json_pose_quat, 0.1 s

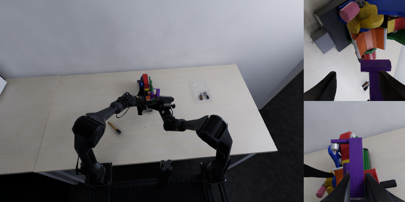R 386 -20 160, 92 26 -29, 16 -93 -32, 16. L 388 45 137, 50 -45 -74, 79 -12 60, 53. Camera -173 20 1005, 54 0 -84, -2 -100 -1
{"right": {"position": [0.386, -0.020, 0.160], "rotation": [0.180, -0.803, 0.029, -0.567], "gripper": 0.016}, "left": {"position": [0.388, 0.045, 0.137], "rotation": [0.353, 0.744, 0.563, 0.069], "gripper": 0.053}}

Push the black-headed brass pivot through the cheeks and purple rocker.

{"right": {"position": [0.388, -0.020, 0.161], "rotation": [0.174, -0.801, 0.020, -0.572], "gripper": 0.000}, "left": {"position": [0.387, 0.047, 0.138], "rotation": [0.349, 0.749, 0.559, 0.071], "gripper": 0.052}}
